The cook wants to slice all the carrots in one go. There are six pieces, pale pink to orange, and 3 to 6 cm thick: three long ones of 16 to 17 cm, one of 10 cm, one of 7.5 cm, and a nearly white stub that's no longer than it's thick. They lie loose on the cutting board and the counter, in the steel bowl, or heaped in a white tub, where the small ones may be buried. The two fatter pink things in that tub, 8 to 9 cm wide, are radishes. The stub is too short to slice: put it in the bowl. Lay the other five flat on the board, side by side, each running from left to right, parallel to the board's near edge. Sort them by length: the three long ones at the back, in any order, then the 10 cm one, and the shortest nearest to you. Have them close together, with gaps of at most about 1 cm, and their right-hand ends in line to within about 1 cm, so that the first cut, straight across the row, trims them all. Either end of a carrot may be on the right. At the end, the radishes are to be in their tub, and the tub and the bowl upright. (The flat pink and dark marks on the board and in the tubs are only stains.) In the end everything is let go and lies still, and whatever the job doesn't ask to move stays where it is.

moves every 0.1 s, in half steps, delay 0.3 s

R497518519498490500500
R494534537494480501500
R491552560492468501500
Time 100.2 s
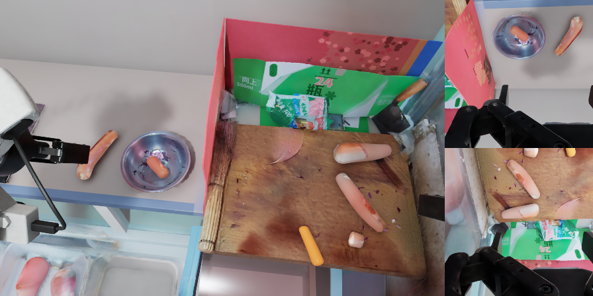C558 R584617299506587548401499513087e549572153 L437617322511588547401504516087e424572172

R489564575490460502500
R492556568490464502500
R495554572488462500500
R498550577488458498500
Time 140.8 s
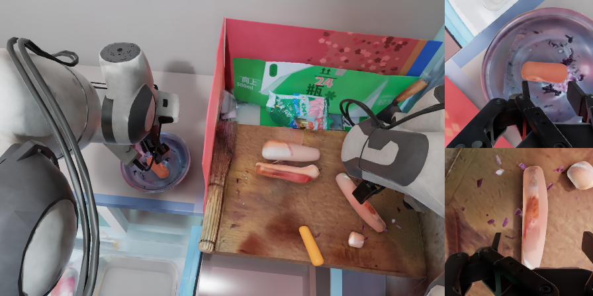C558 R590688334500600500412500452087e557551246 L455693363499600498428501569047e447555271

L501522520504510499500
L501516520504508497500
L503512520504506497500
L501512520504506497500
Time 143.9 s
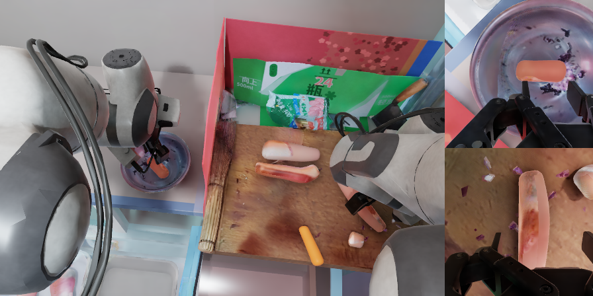C558 R589700332499600499412499453087e554556255 L455698366500600500432500573047e448558275

R507534517
R507530517
R506524515
R508520515
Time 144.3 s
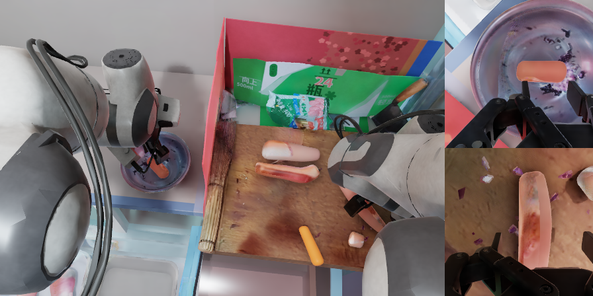C558 R589703332499600500412499453087e553557257 L455698366500600499432500573047e448558275

R508516515
R506516515
R506516515
R506514511
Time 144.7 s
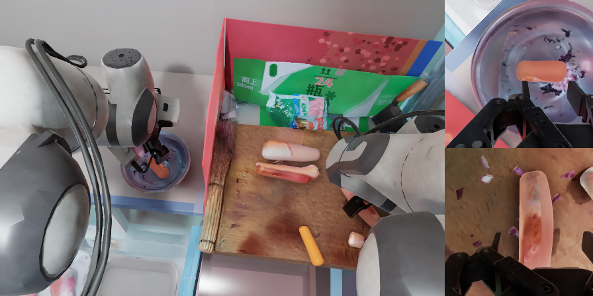C558 R589705332499600499412499453087e553558258 L455697366500600499432500573047e448558275

R505512507
R503506506
hold
hold
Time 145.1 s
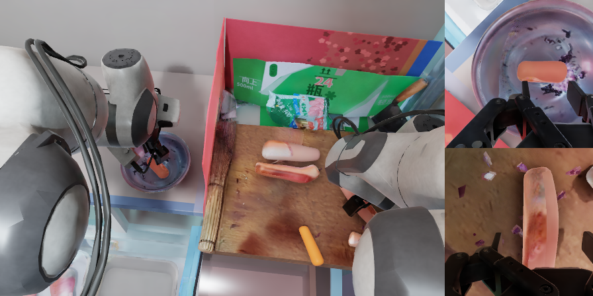C558 R590706334500600500412500453087e553559260 L455697365500600499432500573047e448557275

R498496498
R498496498
R497496496
R497496496
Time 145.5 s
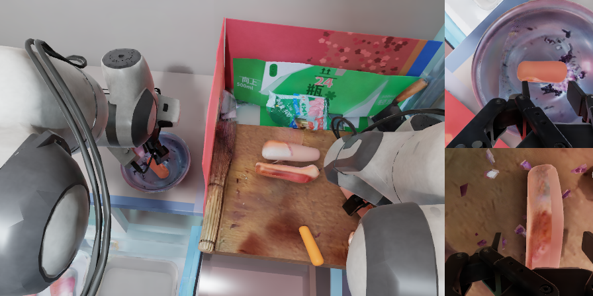C558 R590707335500600500412500453087e552560261 L455697365500600499432500573047e448557275

R497496496
R497496496
R497496496
R497496496
R497496496500502502460
R497496496500502502460
R497498496500502502460
R499498496498502502460
R499498496498500502460
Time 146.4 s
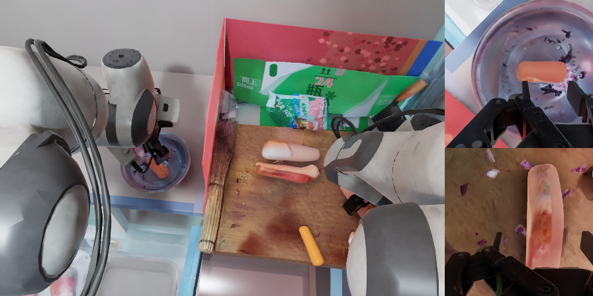C558 R590707335500600500412500453080e552560261 L455697365500600499432500573047e448557275

R499500496498500500460
R497500496498500500460
R498500498498500500461
R498500498498500500461
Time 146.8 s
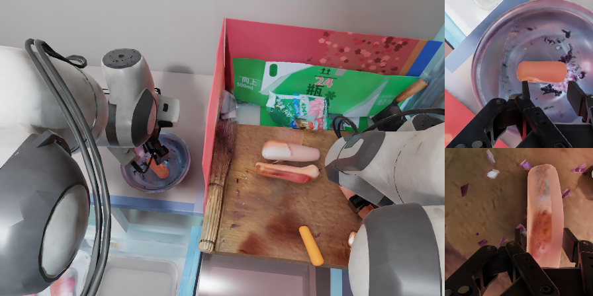C558 R590707335500600500411500454044e553560261 L455697365500600499432500573047e448557275

R498500498498500500461
hold
hold
hold
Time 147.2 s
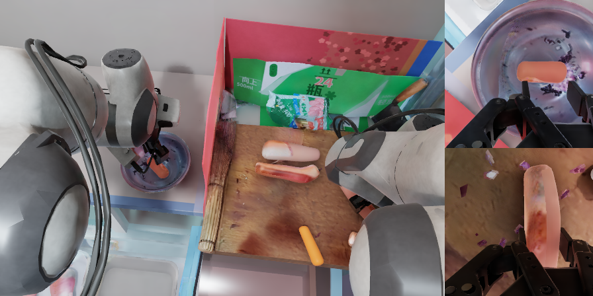C558 R590707334500600500411500454039e553560261 L455697365500600499432500573047e448557275

hold
R494476501500496500490
R486450502500494500490
R463430508502478500490
R441418513502466500490
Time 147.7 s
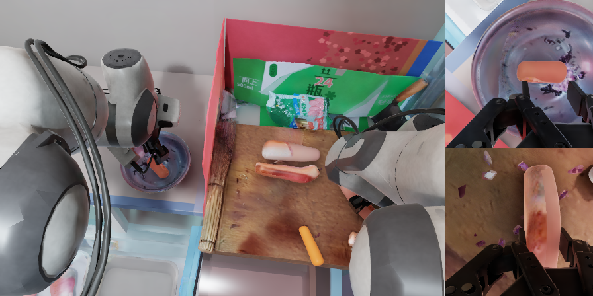C558 R590707334499600500411499454039e553559260 L455697365500600499432500573047e448557275

R425426512504456499490
R418438509504452499490
R420454506502448500490
R424466506502446500490
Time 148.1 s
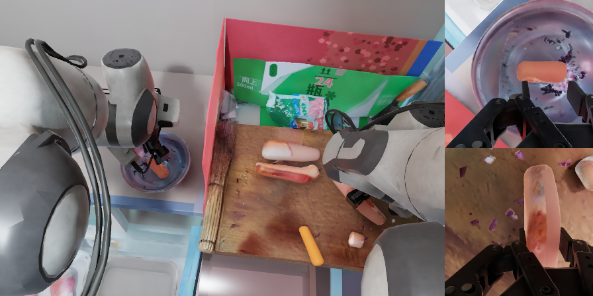C558 R584699336499600498418499443039e553556255 L455697365500600499432500573047e448557275

R424480508502444500490
R423490510502442500490
R421506510502442500490
R421516512502442500490
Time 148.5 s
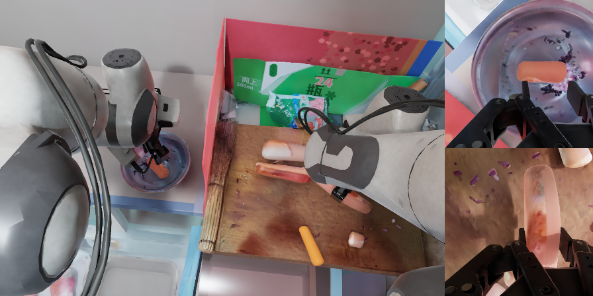C558 R572692337500600499435499424039e552553249 L455697365500600499432500573047e448557275

R422530516504442499490
R428538519504446499490
R449538522504460497490
R461546524506470497490
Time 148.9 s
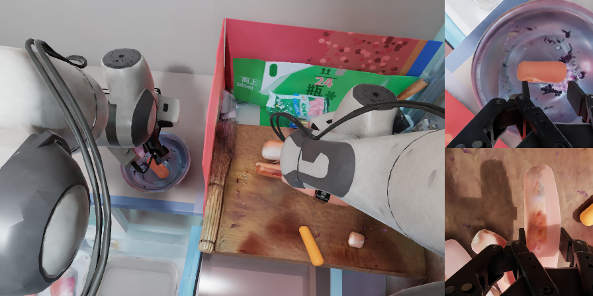C558 R559692337499600498460498409039e550553248 L455697365500600499432500573047e448557275

R470546529506478499490
R472546531506482499490
R475542532506486499490
R481536531506488499490
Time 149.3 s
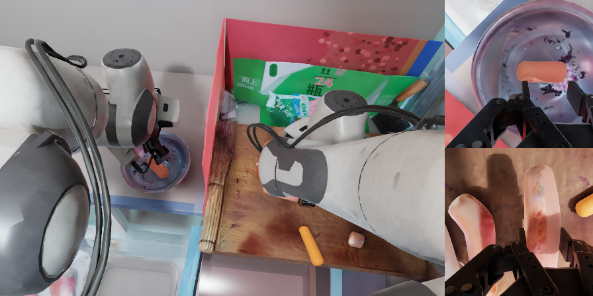C558 R550696336500600497479497402039e548554250 L455697365500600499432500573047e448557275

R487534530506492499490
R492532528506496501490
R496532527506498501490e495520531
R498532527506498501490
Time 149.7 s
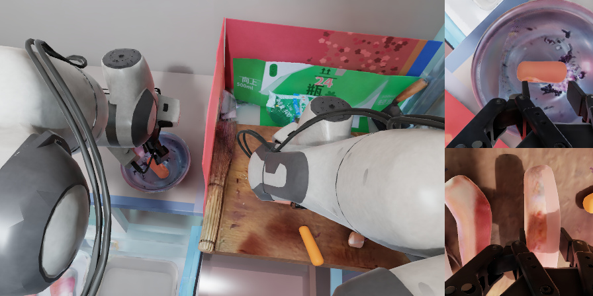C558 R546700337500600497486497401039e545556253 L455697365500600499432500573047e448557275

R500532526506498501490
R502526526
R500522524
R500518524
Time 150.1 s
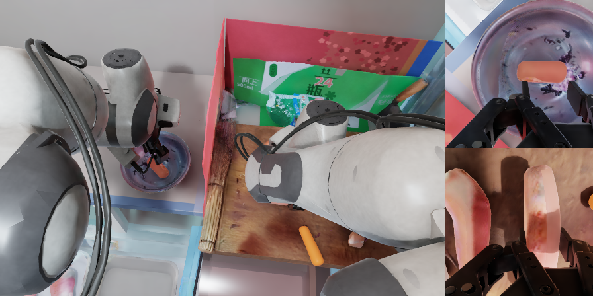C558 R545703337500600497487497401039e544557255 L455697365500600499432500573047e448557275

R498514525
R498514525
R497512523
R499512518
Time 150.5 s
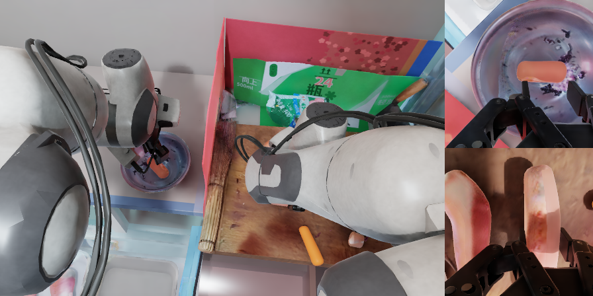C558 R546705337500600497487497401039e544558256 L455697365500600499432500573047e448557275

R500510512
R501506508
hold
hold
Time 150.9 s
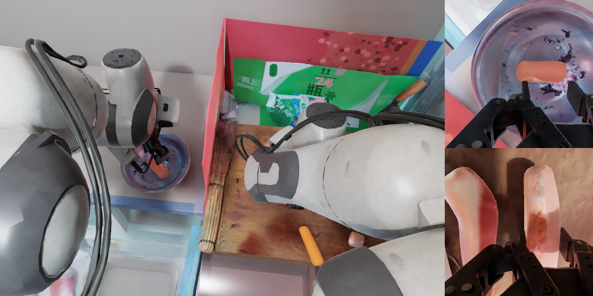C558 R546706340500600499488499401039e544559257 L455697365500600499432500573047e448557275

hold
hold
hold
hold
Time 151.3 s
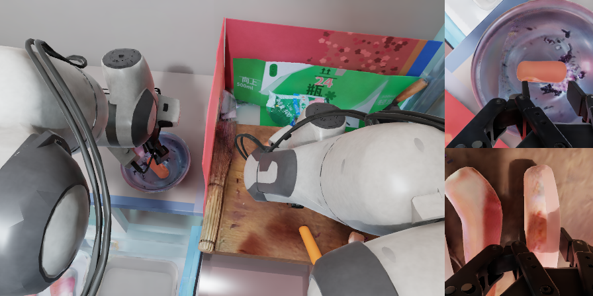C558 R546707341500600500488500401039e544560258 L455697365500600499432500573047e448557275

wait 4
R500502500500502498490
R499506504500504498490
R500506512
R501506520
R502504524
R502504526
R504506524
R504506524
R503506518
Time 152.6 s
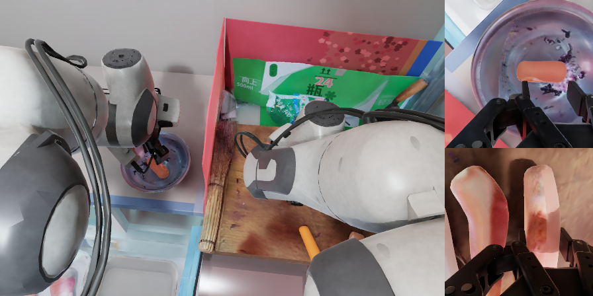C558 R546707343500600501488501401039e543560259 L455697365500600499432500573047e448557275

R502506514
R502506510
R501508506
R501508506
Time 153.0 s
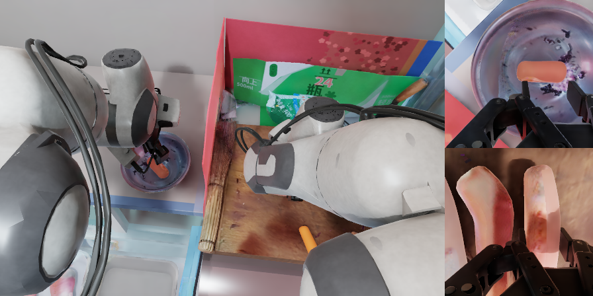C558 R546706345500600501487501401039e543561260 L455697365500600499432500573047e448557275

R501508506
R501508506
R501506504
R500504502
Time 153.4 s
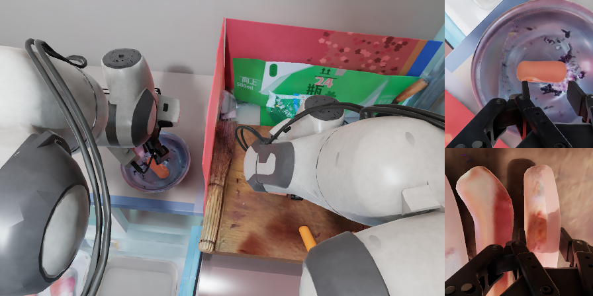C558 R546706346500600501487501401039e543561261 L455697365500600499432500573047e448557275

R500504502
R500504502
R502504502
R502504502
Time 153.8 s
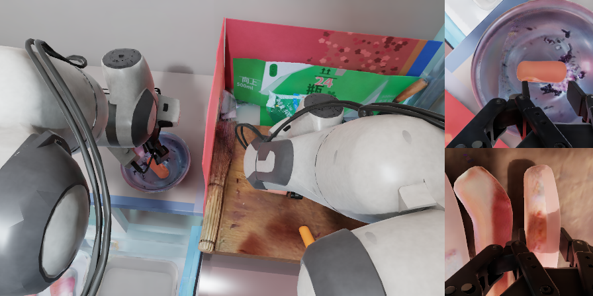C558 R546707346500600500487500401039e543562261 L455697365500600499432500573047e448557275

R502504502
R502504502
R502504502
R502504502
R502504502
R502504502500500498514
R502504502500500498506
R502504502500500498506
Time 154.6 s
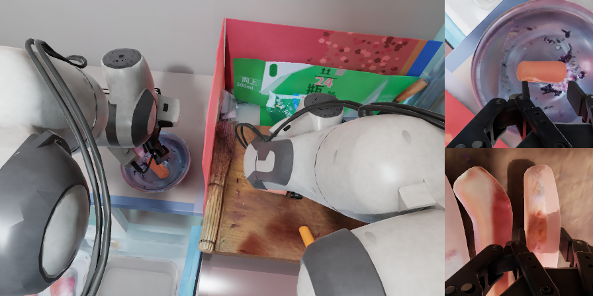C558 R546707346500600500486500401039e543562261 L455697365500600499432500573047e448557275

R502504502
hold
hold
R499494496
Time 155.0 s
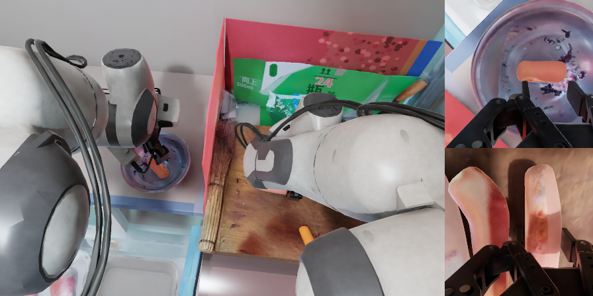C558 R546707347500600499486499401045e543562262 L455697365500600499432500573047e448557275

R499490496
R499490496
R499490496
R499490496
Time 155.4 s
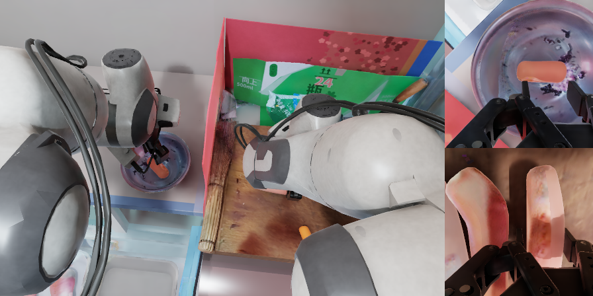C558 R546708347501600499486499401045e542563263 L455697365500600499432500573047e448557275

R499466496
R499444494
R502428475502508500500
R506420450498518502500
R509436430496530503500
R510452420494540503500
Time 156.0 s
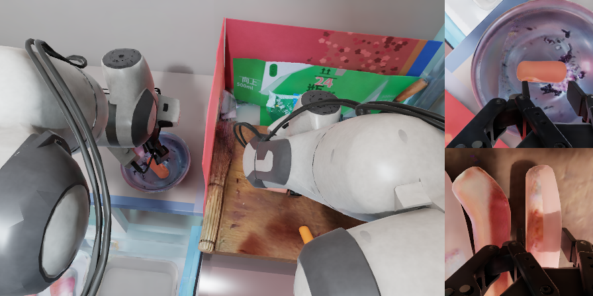C558 R546705348502600501485501401045e543562261 L455697365500600499432500573047e448557275

R510468420494546503500
R508476424494548503500
R507480428494550503500
R508482432497550505500
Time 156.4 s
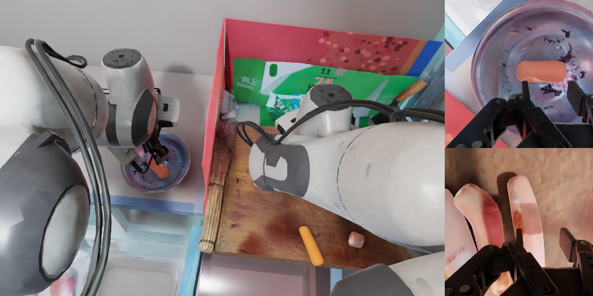C558 R548696343502600502470503405045e546556252 L455697365500600499432500573047e448557275

R508482434497550505500
R508484436497550505500
R507484438498550502500
R507484440498550502500
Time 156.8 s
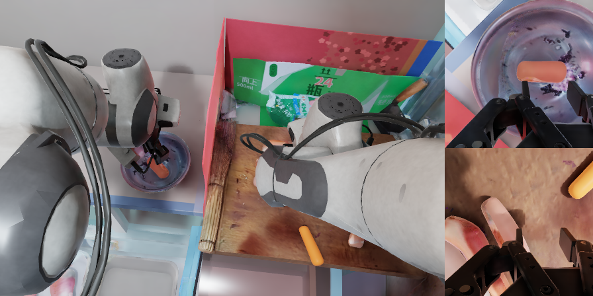C558 R549693335502600501446502416045e549552246 L455697365500600499432500573047e448557275

R505484441499550504500
R507484440501550504500
R507486440501548504500
R505486444501542504500
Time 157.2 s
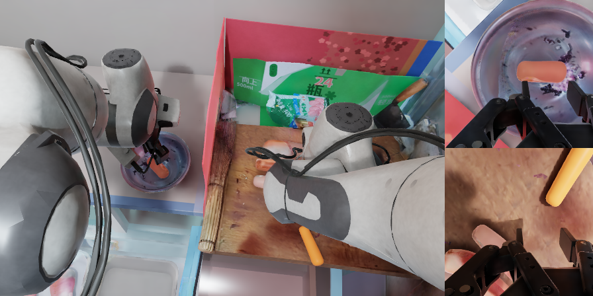C558 R551692328502600500426501433045e553549240 L455697365500600499432500573047e448557275

R503488453501534504500
R504488459501528504500
R505490467501522504500
R507492469500520502500
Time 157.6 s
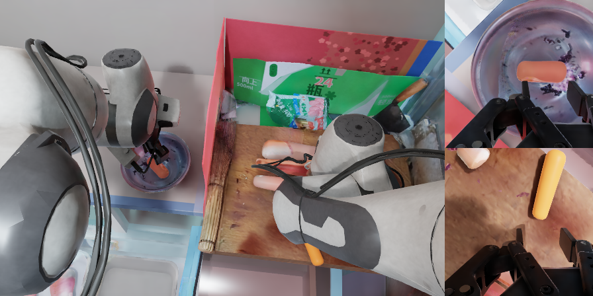C558 R552690321501600499412501452045e557547234 L455697365500600499432500573047e448557275

R510492472500518502500
R510492472500516502500
R510492472500516502500
R509492478500512502500
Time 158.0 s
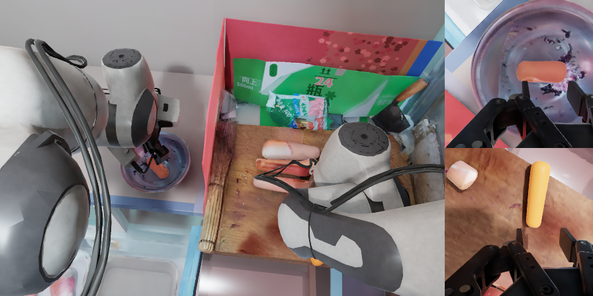C558 R552689317501600500407500463045e561546230 L455697365500600499432500573047e448557275

R505494483500508502500
R504494489
R505496491
R505498493
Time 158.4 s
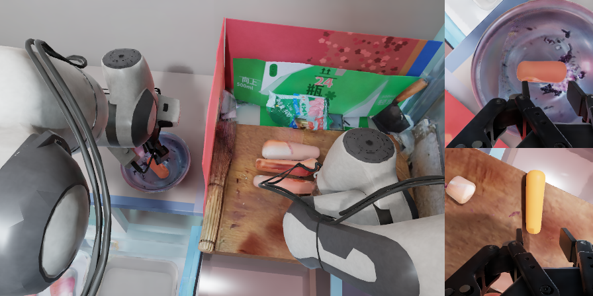C558 R553689315500600500405500469045e563546228 L455697365500600499432500573047e448557275

R507498493
R505498493
R501498496
hold
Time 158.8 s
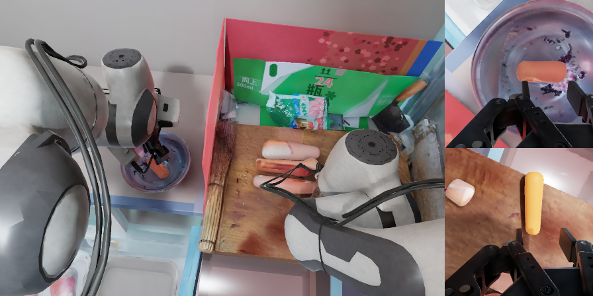C558 R553688314500600500404500471045e564546227 L455697365500600499432500573047e448557275

hold
hold
hold
hold
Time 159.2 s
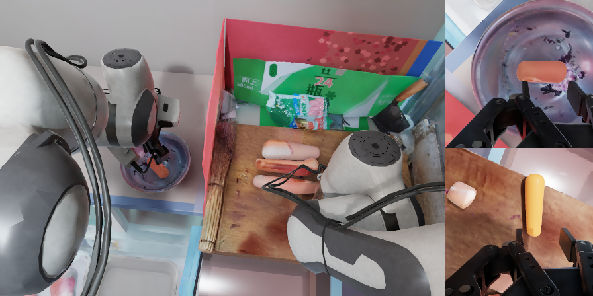C558 R553688313499600500404500471045e564546226 L455697365500600499432500573047e448557275

hold
R502516500500500500540
R502534502500500500540
R503550504500500500540
R503562508500498500531
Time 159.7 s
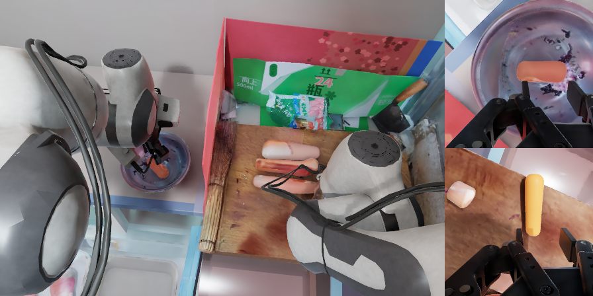C558 R553688313499600500404500471046e564546226 L455697365500600499432500573047e448557275

R504570510500496498523
R504568512500496498514
R502556512499496496506
R502550512
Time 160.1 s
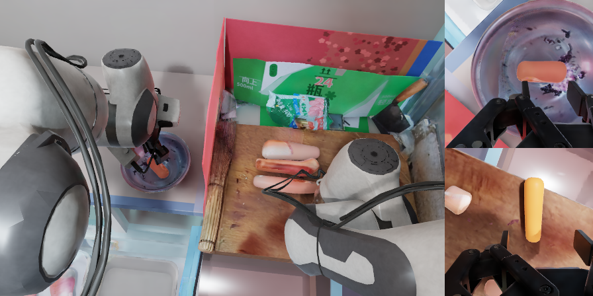C558 R553693312498600500404499472077e562546229 L455697365500600499432500573047e448557275

R502542514
R501538516
R503532518
R503530518
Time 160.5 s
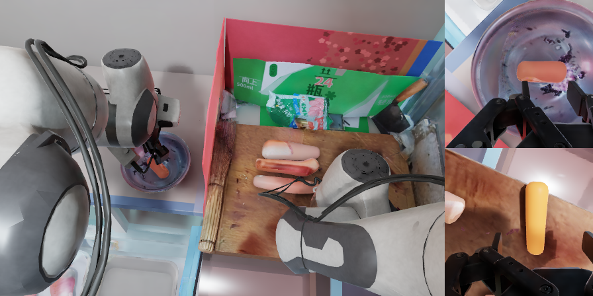C558 R553700311499600499404499472087e556548236 L455697365500600499432500573047e448557275

R505528519
R507528519
R507530519
R509524519
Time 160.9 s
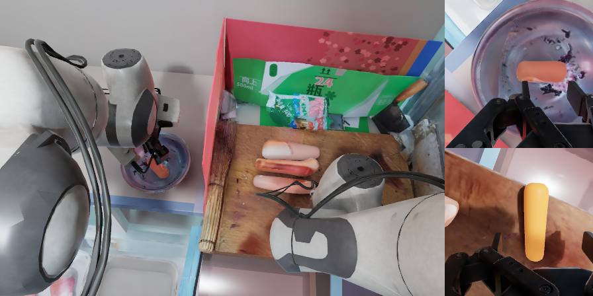C558 R553703311499600499404499472087e553549239 L455697365500600499432500573047e448557275

R509520517
R509514517
R509512517
R509510517
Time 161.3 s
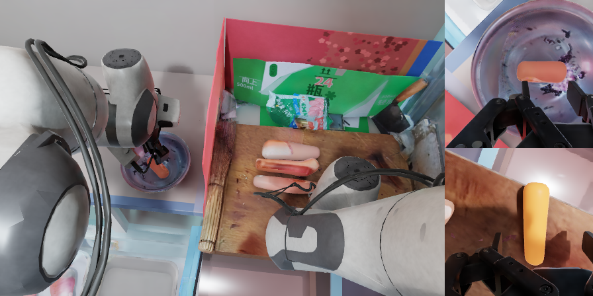C558 R552706311499600499404499471087e551550242 L455697365500600499432500573047e448557275

R509510517
R508510515
R506508509
R503506506
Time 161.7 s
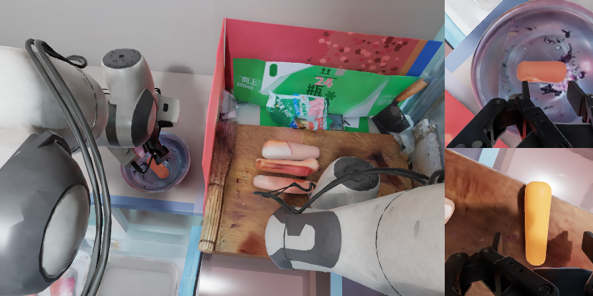C558 R553706312499600499404499471087e551550242 L455697365500600499432500573047e448557275

hold
hold
hold
R498496498
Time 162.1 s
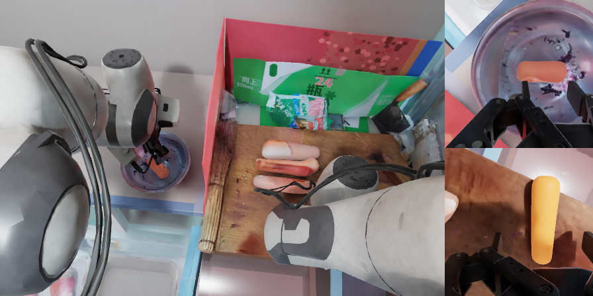C558 R554708314500600500405500470087e549551245 L455697365500600499432500573047e448557275

R498496498
R498496498
R498496498
R498496498
R498496498
R498496498
R498496498500500502460
R498496498500500502460
R498496498500500502460
R499498496500500502460
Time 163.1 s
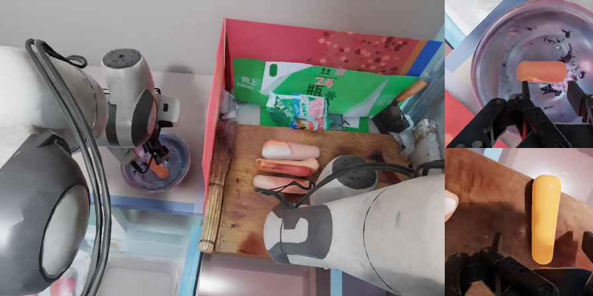C558 R554708314500600500405500470086e549551245 L455697365500600499432500573047e448557275

R499500496500500502460
R501500494500500500460
R501500496500500500460
R499500496500500500460
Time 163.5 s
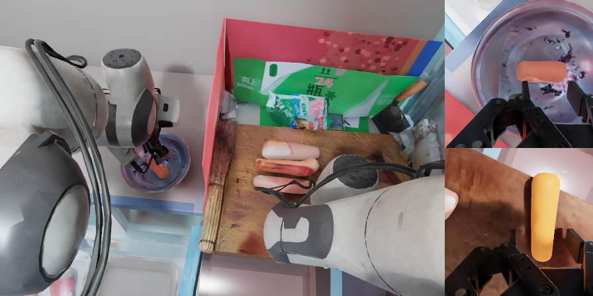C558 R553707314500600500404500471053e549551245 L455697365500600499432500573047e448557275

R500500498500500500470
R500500498500500500474
R500500500500500500474
R500500500500500500474
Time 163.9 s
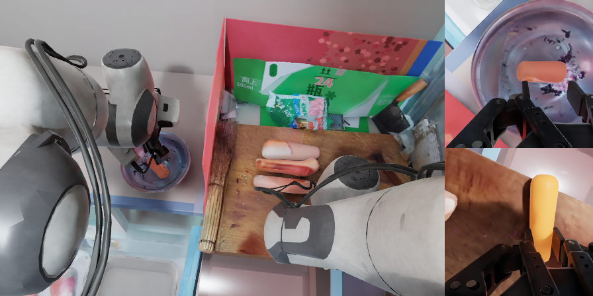C558 R553707314499600500404499471026e550551244 L455697365500600499432500573047e448557275

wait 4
R499480506500498500490
R498462512500496500490
R495460519500482500490
R491464520498470500490
R489476522496460499490
R494484523495452497490
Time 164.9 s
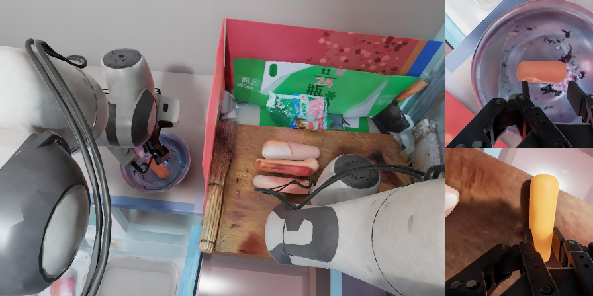C558 R553705315500600501405500468026e551551243 L455697365500600499432500573047e448557275

R494492525495450497490
R494496525495448497490
R494500525495448497490
R496502525495448497490
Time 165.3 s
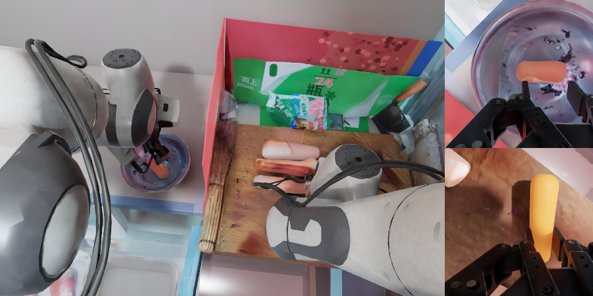C558 R552701317499600502413500450025e552549241 L455697365500600499432500573047e448557275

R498506527495448497490
R498508527495448495490
R496512529495450495490
R496514529493450495490
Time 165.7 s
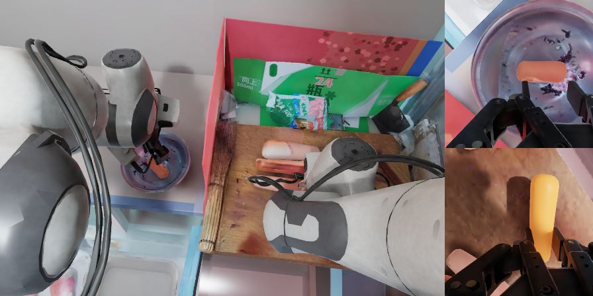C558 R550700320498600502430500429025e552549241 L455697365500600499432500573047e448557275

R497514531493448495490
R497514531493448497490
R495516533495450497490
R493518533495450497490
